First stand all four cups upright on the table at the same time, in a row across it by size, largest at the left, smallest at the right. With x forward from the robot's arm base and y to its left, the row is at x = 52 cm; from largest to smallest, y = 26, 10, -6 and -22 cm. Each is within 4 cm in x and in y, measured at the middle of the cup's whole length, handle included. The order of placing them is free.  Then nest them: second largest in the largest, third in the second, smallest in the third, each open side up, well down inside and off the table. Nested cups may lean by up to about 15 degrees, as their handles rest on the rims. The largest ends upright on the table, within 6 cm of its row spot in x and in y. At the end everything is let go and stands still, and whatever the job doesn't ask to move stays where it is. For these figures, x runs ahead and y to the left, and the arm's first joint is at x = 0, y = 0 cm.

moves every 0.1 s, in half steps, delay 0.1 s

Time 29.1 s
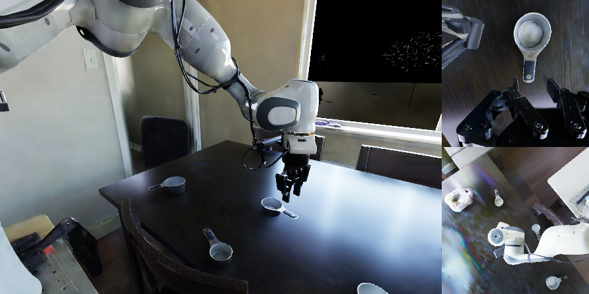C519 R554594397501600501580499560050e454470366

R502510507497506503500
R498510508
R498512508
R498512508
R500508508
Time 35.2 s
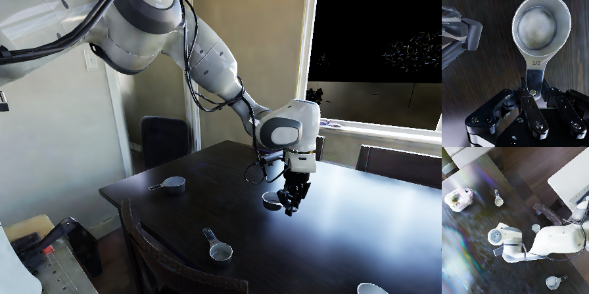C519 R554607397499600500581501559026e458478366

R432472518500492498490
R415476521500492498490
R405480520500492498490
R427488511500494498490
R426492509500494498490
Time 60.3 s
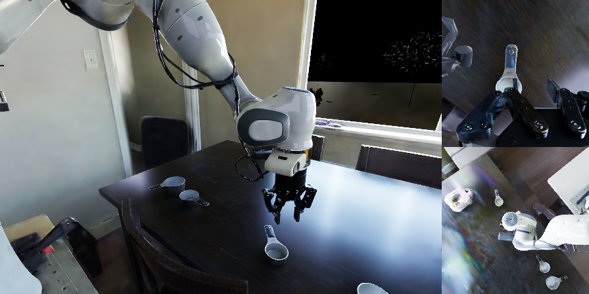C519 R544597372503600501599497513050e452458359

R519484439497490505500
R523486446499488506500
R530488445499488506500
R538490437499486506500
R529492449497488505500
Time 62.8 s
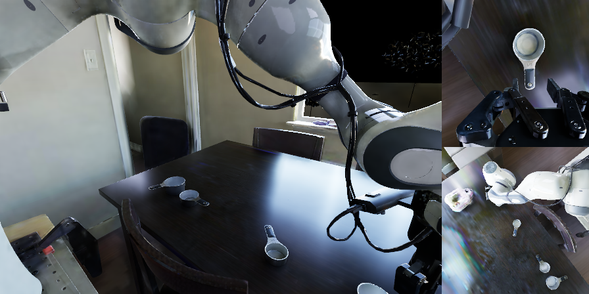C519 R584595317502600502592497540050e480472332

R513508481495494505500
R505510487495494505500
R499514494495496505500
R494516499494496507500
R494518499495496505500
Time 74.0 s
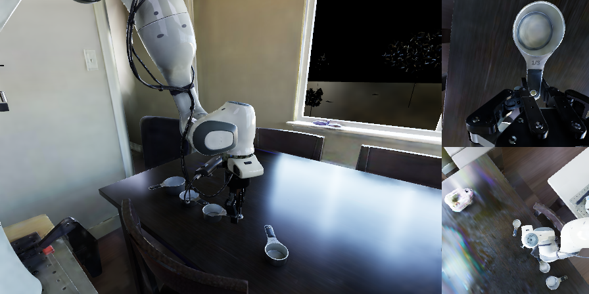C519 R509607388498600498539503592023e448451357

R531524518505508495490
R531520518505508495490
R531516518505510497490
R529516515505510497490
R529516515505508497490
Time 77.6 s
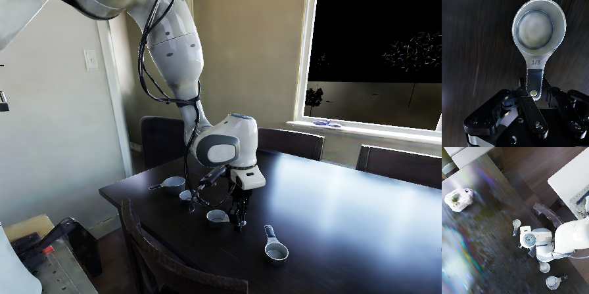C519 R512615390500600499541501591034e452458359

R505506503500500500507
R505504503
R506504501
R504504501
R504504501
R504504501
R504504501
R504504501
R504478501
R504454501
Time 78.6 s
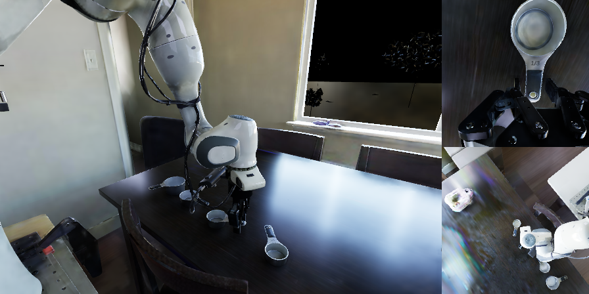C519 R513616391500600499541501591045e452458360

R497412503500502500505
R486372505500504502505
R453360524500510502500
R419362536500516502500
R397402541497520503500
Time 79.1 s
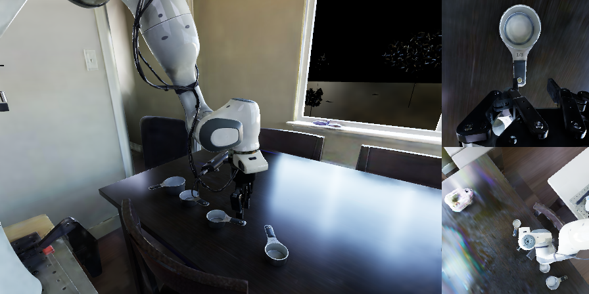C519 R514603395501600501544498590051e447452358

R390438539495520503500
R395468534495522503500
R406482531493522502500
R414488531494522501500
R423486531496520501500
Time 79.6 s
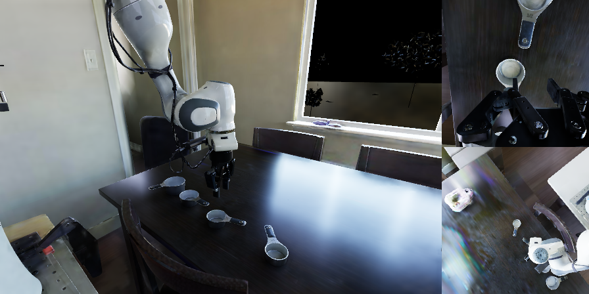C519 R497594408500600502556499583051e435444358

R445486515496514501500
R454490510496512501500
R462494505496512499500
R464498504496512499500
R466500504496510499500
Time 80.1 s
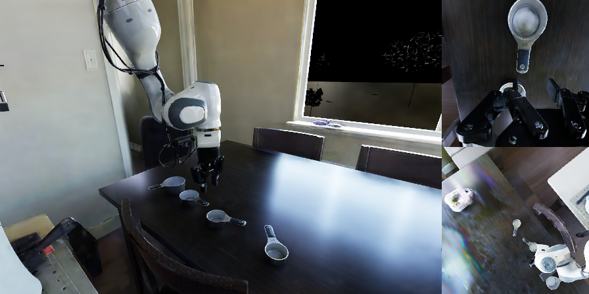C519 R487595415500600501563499578051e430444360

R473502502496508499500
R483506496496506499500
R490512491
R494516490
R496518491
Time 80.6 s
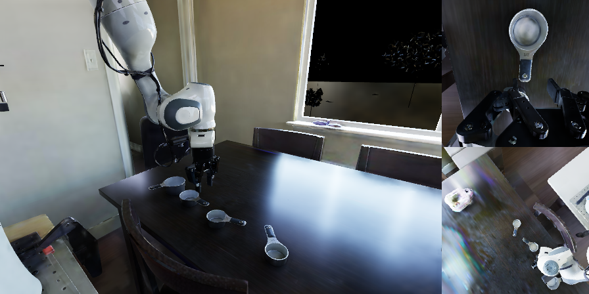C519 R483596416500600500566500575051e428445361

R497520495
R498514500
R498508501
R497502503
R497500505
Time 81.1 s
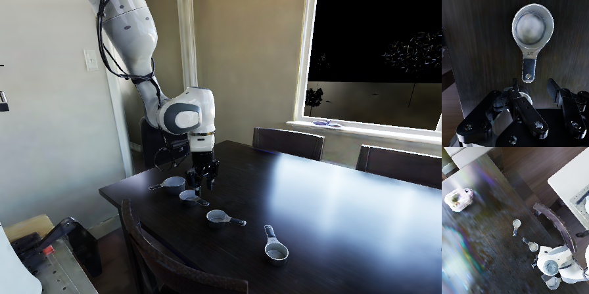C519 R483599415500600499566501575051e428446363

R497500505
R497500503
R497500503
hold
hold
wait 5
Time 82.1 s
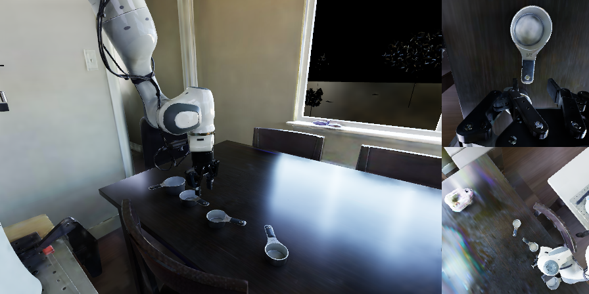C519 R483599415500600499566500575051e428447363

hold
R498522500500502500500
R498546500
R499568498500504500500
R502578499
R506562499
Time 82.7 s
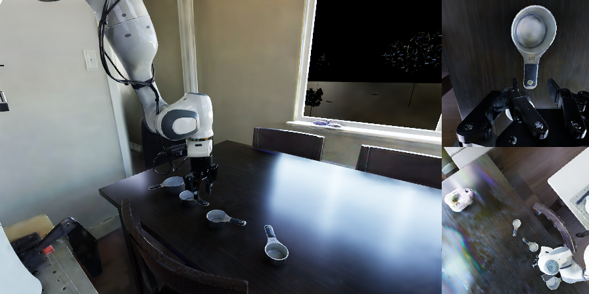C519 R481604415500600500568500573051e429450365

R510548502
R511536507
R509522506
R507512506
R507502504501496502460
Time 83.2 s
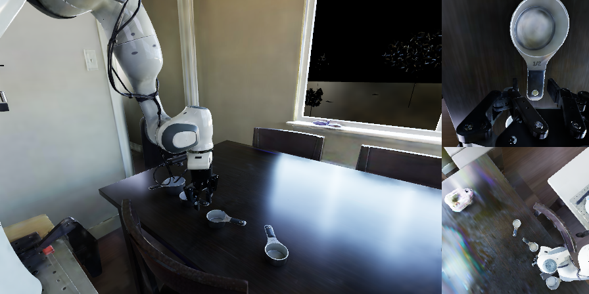C519 R481613415501600499569500572051e432456369

R505494503501494502460
R505490503501494502460
R504488501501494502460
R504486501501496502470
R502484499501496502474
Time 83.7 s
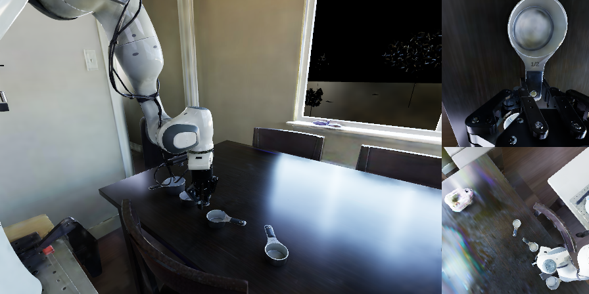C519 R482613415501600499569500572026e432456369

R502474499501496502474
R502464499501496502474
R502456499
R503450497
R500456492
R495464486497494503490
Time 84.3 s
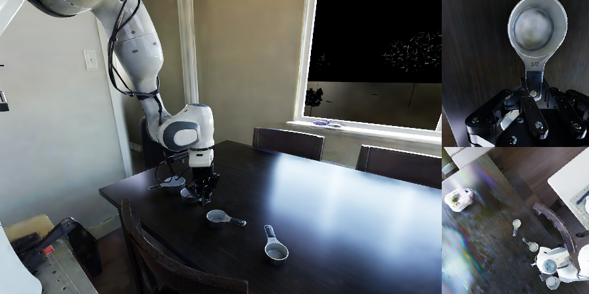C519 R483610417502600501570498572026e432455369

R492472484497494503490
R492478482497494503490
R492480482495494503490
R492478482497494503490
R494478484497494503490
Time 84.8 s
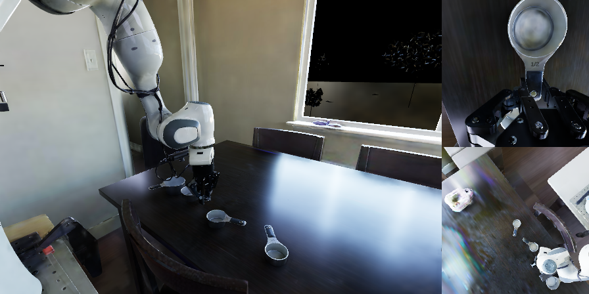C519 R483609417501600501570498572026e432454368

R494478484497494503490
R494478484497494503490
R494478484497494503490
R494478484497494503490
R495480486497494503490
R497484489
R498490493
R499496496
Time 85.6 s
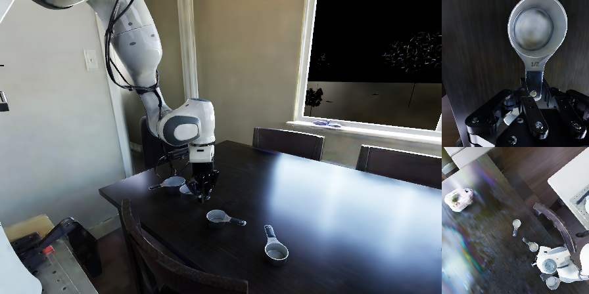C519 R482607416500600501569500573026e431452366

R499500496
hold
hold
hold
hold
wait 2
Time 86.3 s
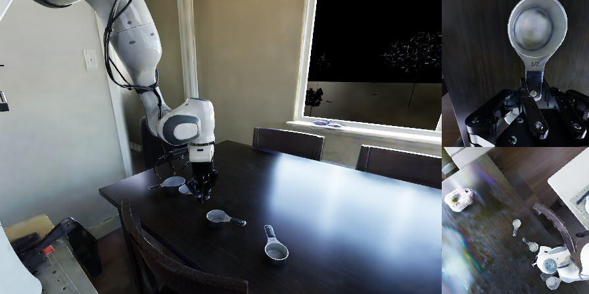C519 R482607415500600500568500573026e431451366

hold
hold
R500478502
R500458502
R489420510499498498490
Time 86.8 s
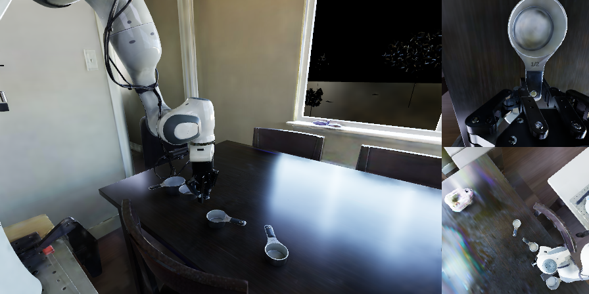C519 R482606415500600500567500574026e430450365

R478392515499496496490
R450388535498486493490
R426396550496478491490
R414434557495474488490
R416470556493474488490
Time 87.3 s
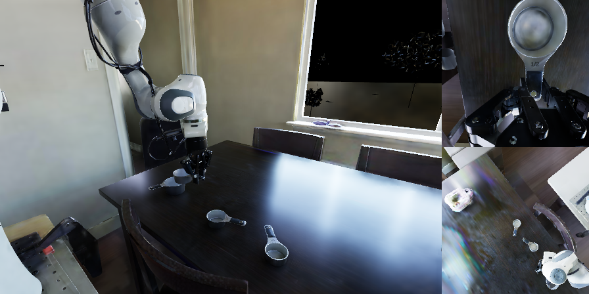C519 R477588421504600497559500581026e422442360

R433496548493478488490
R454514538494482490490
R471522534496486491490
R484526531496490491490
R492528531496492491490
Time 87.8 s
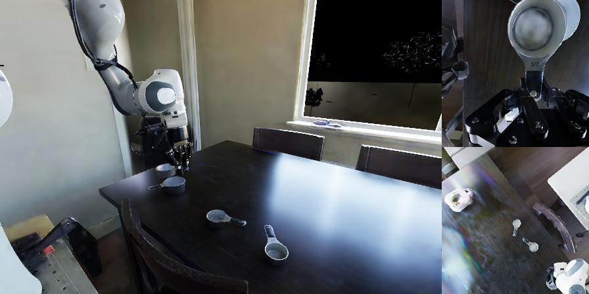C519 R463586428509599495545500589026e414440359

R498526533498494493490
R503528532499498494490
R506528528
R508532525
R506532526
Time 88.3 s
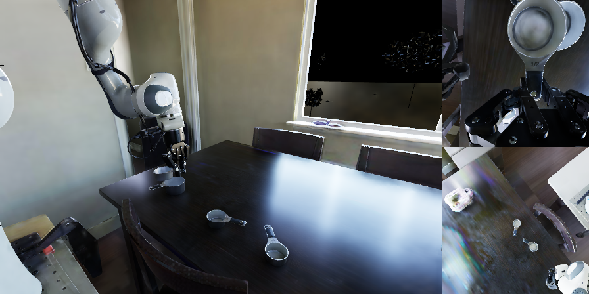C519 R461588429512599493542502591026e412442361

R506534526503500497490
R506530528
R503524530
R503520530
R503518530
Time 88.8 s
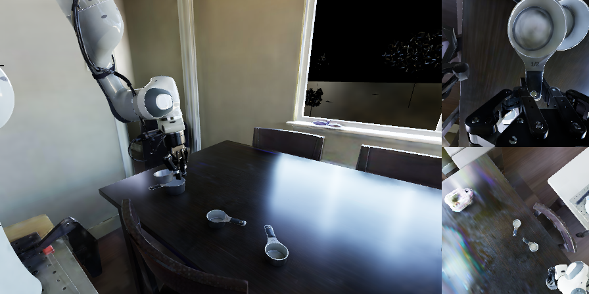C519 R461591429512599492541503591026e412443363

R504516528
R504516528
R503516523
R504514519
R502512517
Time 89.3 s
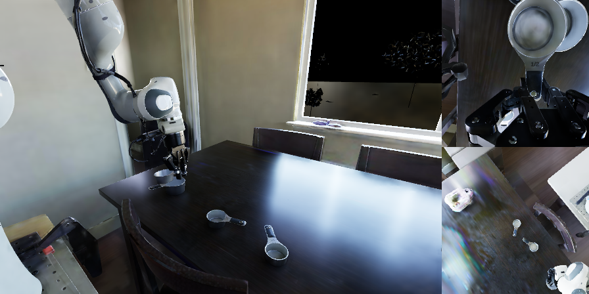C519 R461591430513599492541502591026e412444364

R502512517
R503512515
R501510513
R502508511
R502508511
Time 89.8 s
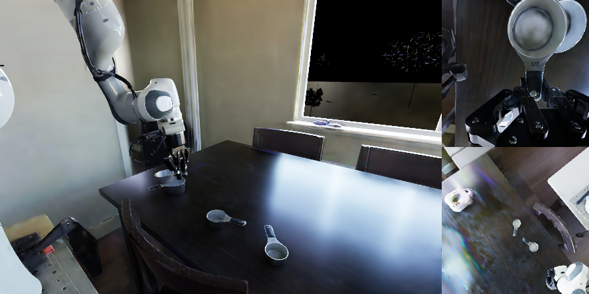C519 R461592431513599493541501591026e412445364

R502506511
R502506511
R502506511
R502506509
R502508509
R502506509
R501506506
R501506506
R499506506
R501506506
R501504506
R501504506
R501504506
R501504506
R501504506
R499504506
R499504504
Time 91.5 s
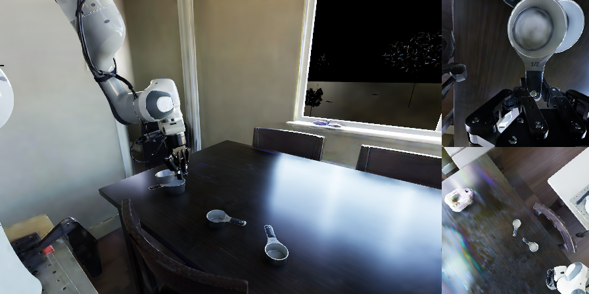C519 R462592432513599494541500591026e412445365

R500504502
hold
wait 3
R507502522
R517504541
R522506553
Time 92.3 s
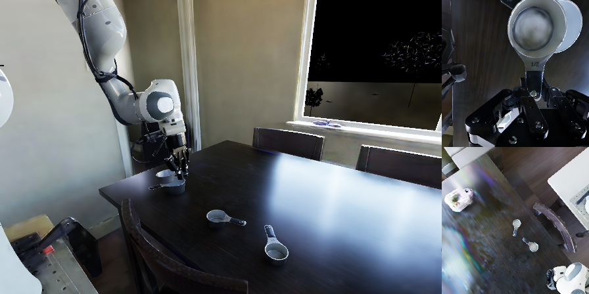C519 R462593434514599494542499591026e413446366

R524508553
R521512542
R514514534
R509522521
R503526511
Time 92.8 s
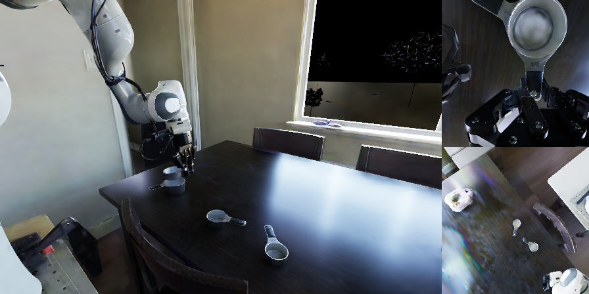C519 R466594442514599496543498590026e415451370

R501530502
R500532500
R500536498
R502538500
R504544501
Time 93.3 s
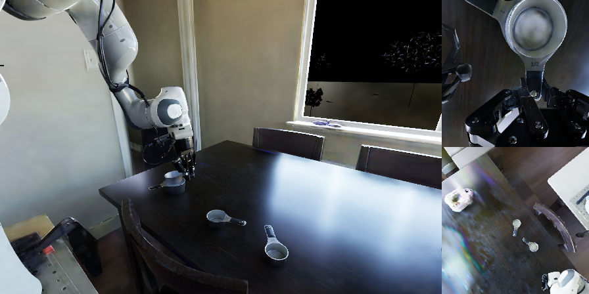C519 R466600443513599494543500590026e416455373

R505548503
R505546503
R505540503
R503526503
R503512505
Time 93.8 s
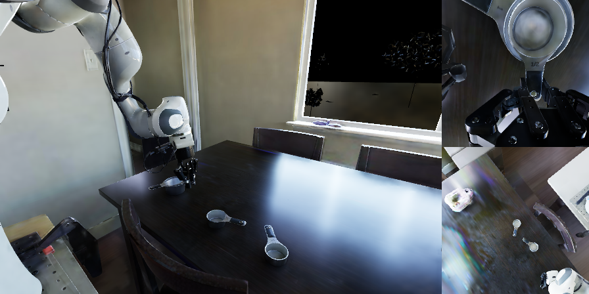C519 R467608442513599494544500590026e417460376

R501504504500496500514
R501504502500496500511
R502504500500496500511
R500504500500496500505
hold
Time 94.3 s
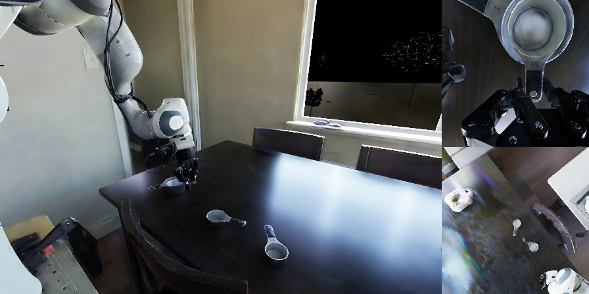C519 R467609443514599494544500590037e417461377

hold
hold
hold
hold
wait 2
R500476500
